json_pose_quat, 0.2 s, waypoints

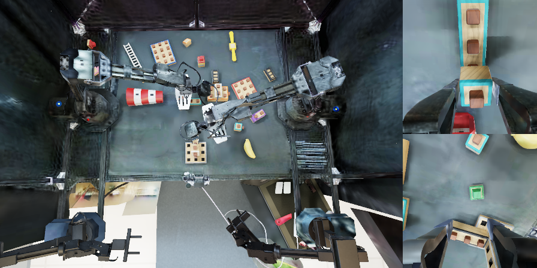R -116 -64 124, 0 1 -100, -94 -34 0, 47. L 37 68 49, 1 1 -100, -100 -3 -1, 30. Camera -310 -5 1035, 19 -1 -98, -1 -100 1
{"right": {"position": [-0.116, -0.064, 0.124], "rotation": [0.003, -0.818, 0.576, 0.005], "gripper": 0.047}, "left": {"position": [0.037, 0.068, 0.049], "rotation": [0.009, -0.719, 0.695, 0.001], "gripper": 0.030}}

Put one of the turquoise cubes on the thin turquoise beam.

{"right": {"position": [-0.114, -0.063, 0.117], "rotation": [0.000, -0.817, 0.577, -0.004], "gripper": 0.048}, "left": {"position": [0.038, 0.067, 0.046], "rotation": [0.012, -0.718, 0.696, 0.000], "gripper": 0.019}}
